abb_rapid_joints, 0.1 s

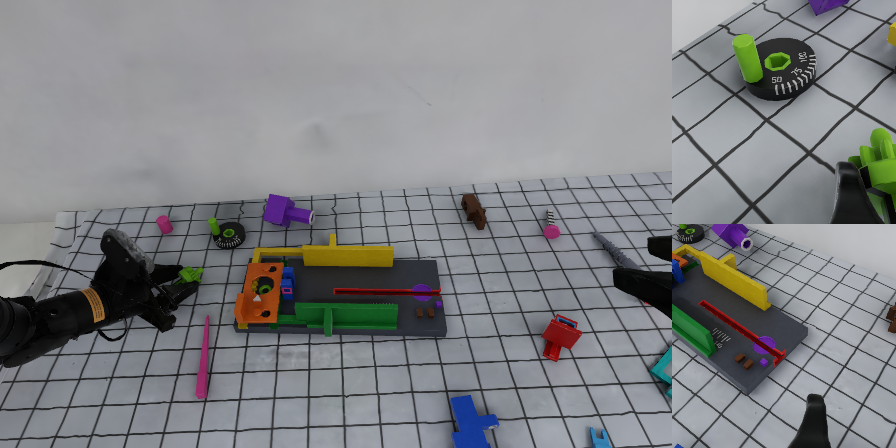R joints -31 62 -37 67 62 -99, 282 -264 236, 69 50 -52, 59 -81 0, 59. L joints 26 117 -48 78 -53 -19, 416 299 47, 67 -54 -50, -68 -72 -14, 35. Camera 24 39 577, 69 2 -72, -1 -100 -4
T_ROB_R: MoveAbsJ [-30.8,61.9,-37.1,66.7,62.3,-99.2], vmax, fine, tool0;
T_ROB_R: g_MoveTo 59.2;
T_ROB_L: MoveAbsJ [26.1,117.5,-47.8,78.0,-53.5,-18.8], vmax, fine, tool0;
T_ROB_L: g_MoveTo 34.6;

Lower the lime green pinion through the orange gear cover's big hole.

T_ROB_R: g_MoveTo 60.3;
T_ROB_L: MoveAbsJ [26.4,116.7,-47.6,78.5,-53.9,-19.2], vmax, fine, tool0;
T_ROB_L: g_MoveTo 0.0;
